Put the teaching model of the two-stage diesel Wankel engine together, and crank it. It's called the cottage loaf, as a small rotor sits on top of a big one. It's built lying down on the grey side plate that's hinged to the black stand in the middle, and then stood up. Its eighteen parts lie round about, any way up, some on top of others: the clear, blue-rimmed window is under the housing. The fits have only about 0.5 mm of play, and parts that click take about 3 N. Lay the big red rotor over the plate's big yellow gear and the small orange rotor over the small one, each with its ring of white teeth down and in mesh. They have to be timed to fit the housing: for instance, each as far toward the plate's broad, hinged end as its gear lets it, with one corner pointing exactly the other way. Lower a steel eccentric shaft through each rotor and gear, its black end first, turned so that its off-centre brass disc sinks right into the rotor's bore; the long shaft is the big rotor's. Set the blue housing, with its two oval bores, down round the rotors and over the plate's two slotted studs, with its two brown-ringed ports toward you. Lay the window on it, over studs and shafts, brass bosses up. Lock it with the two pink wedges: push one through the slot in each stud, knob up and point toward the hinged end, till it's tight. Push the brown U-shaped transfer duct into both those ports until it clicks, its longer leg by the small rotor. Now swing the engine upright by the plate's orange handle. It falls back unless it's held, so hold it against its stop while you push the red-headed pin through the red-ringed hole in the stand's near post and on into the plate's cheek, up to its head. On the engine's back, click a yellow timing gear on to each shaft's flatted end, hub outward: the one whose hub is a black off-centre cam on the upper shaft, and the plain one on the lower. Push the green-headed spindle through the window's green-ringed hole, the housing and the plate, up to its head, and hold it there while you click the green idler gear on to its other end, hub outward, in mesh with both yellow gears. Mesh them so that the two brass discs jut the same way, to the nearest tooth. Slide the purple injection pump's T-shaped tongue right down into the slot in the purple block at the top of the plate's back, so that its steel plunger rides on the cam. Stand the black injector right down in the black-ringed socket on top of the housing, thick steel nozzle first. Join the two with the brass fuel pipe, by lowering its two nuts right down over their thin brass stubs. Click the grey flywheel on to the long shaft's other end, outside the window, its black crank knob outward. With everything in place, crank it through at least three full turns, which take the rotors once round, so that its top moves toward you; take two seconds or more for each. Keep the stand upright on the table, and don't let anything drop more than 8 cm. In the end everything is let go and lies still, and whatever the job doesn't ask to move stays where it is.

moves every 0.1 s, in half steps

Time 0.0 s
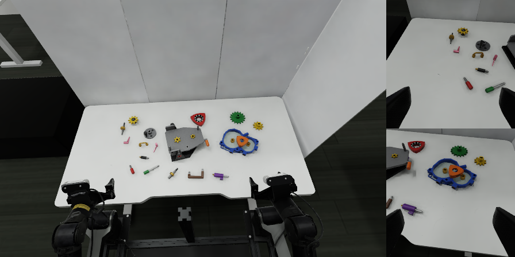C556 R556688315487553584599497517100 L404686312492555583599498511100

R502478512495502503500
R503456523491504505500
R501432545488508507500
R504420562486512508500
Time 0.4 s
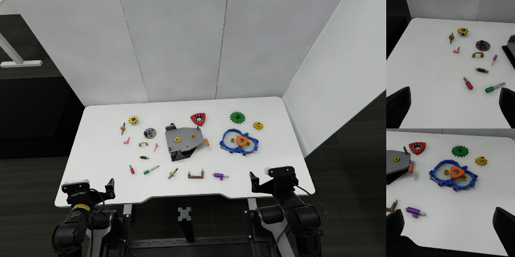C556 R555681319487558580599502515100 L404686312492555583599498511100

R500418584483514507500
R495416600483514507500
R489432601487512505500
R485450594491512505500
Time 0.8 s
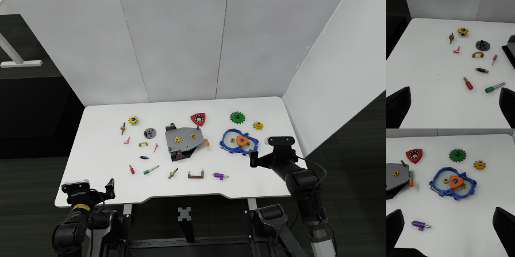C556 R554669334489566574599507508100 L404686312492555583599498511100

R486462587493512504500
R491474559496508502500
R489478560496506500500
R483480570496506500500
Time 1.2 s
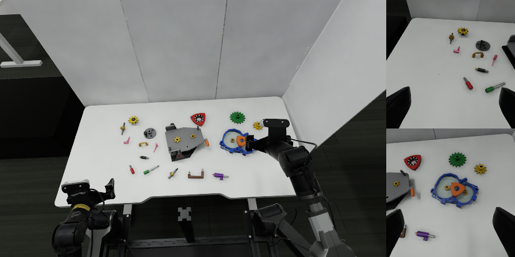C556 R552665343491569571600509504100 L404686312492555583599498511100

R479480584494508501500
R485486560496506500500
R483492561497506499500
R476496570497506499500
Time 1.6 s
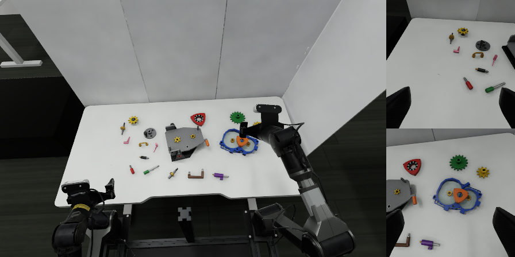C556 R548664355493573568600510499100 L404686312492555583599498511100

R472494583497508499500
R481496562498506501500
R479502562497506499500
R473506567497506499500
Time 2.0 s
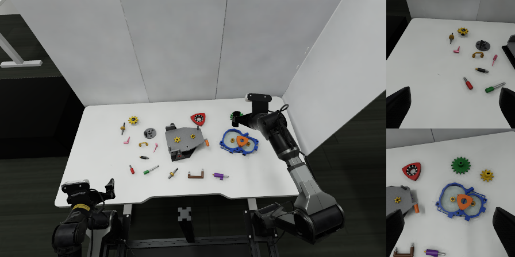C556 R543666367495576564599510496100 L404686312492555583599498511100

R468508579497508499500
R478508557
R476512556499504498500
R470514562499504498500
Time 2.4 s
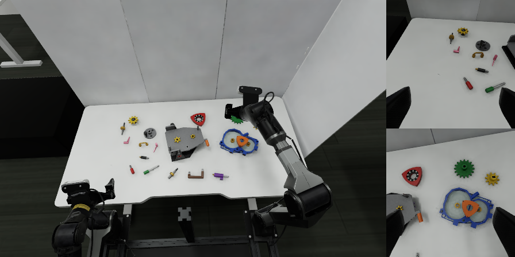C556 R539669376498579562599509492100 L404686312492555583599498511100

R463520575499506498500
R475514554
R474518553500506500500
R468524558
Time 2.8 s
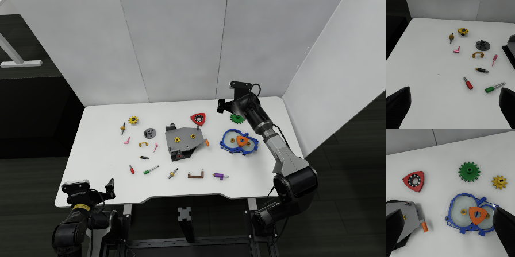C556 R533673385500580560599509489100 L404686312492555583599498511100

R459532567499506498500
R472522549
R473526546
R470530550501504497500
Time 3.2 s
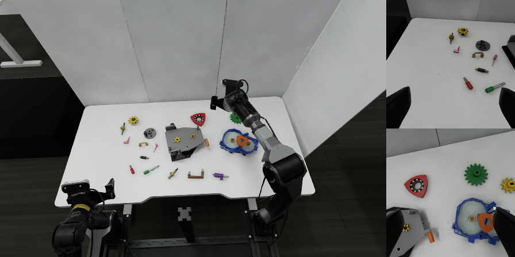C556 R528679393501581558599508487100 L404686312492555583599498511100

R460540560499506498500
R472528545
R473532542
R469538544501504497500
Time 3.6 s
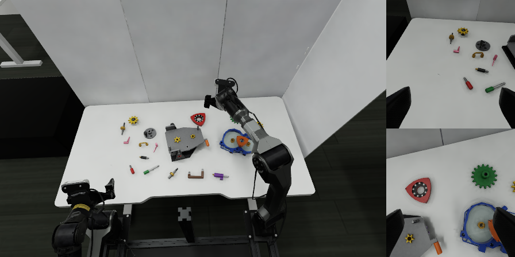C556 R522686401503583556598507484100 L404686312492555583599498511100

R460546551501506497500
R471534538
R473538535
R471542538501504497500
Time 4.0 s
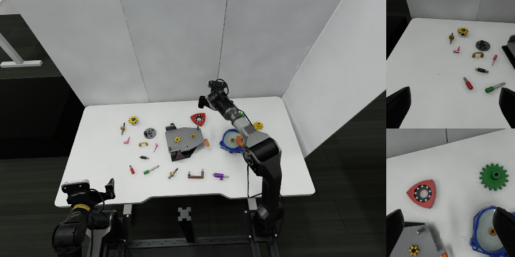C556 R516694406506584555598506481100 L404686312492555583599498511100

R463552545
R472538533
R472542529501504497500
R469546530
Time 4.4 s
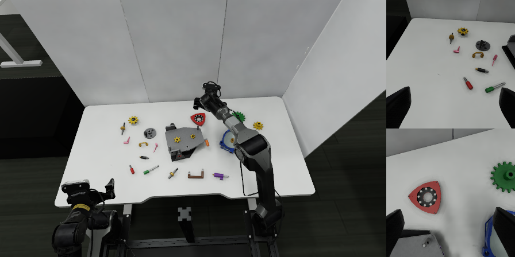C556 R511703411507584553598504480100 L404686312492555583599498511100

R463558536503504496500
R473544526
R474544523501504497500
R472550524
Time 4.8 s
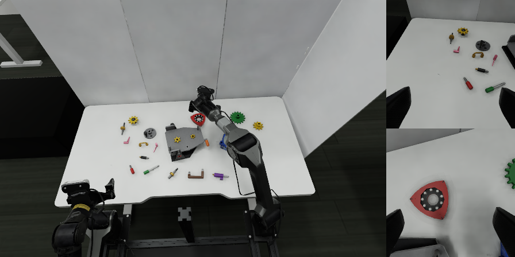C556 R506712414509585552598503478100 L404686312492555583599498511100

R467560527503504496500
R476546520
R478544519
R482540517504502498500
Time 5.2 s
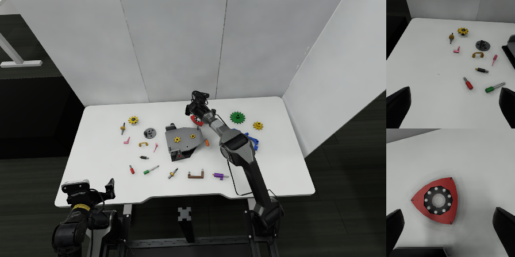C556 R501723417512585551597501476100 L404686312492555583599498511100

R480540518
R481536515502502499500
R483528511
R490520510
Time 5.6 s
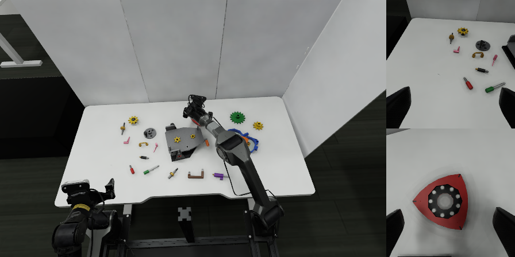C556 R498730418512585551597501475100 L404686312492555583599498511100

R493516508
R493514508504502498500
R493510508
R493510508
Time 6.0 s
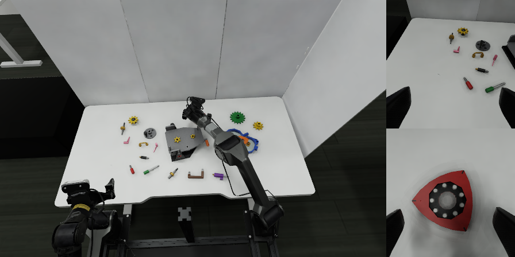C556 R497733419513585551597501474100 L404686312492555583599498511100

R493510508
R495508507
R498502508
R498496508
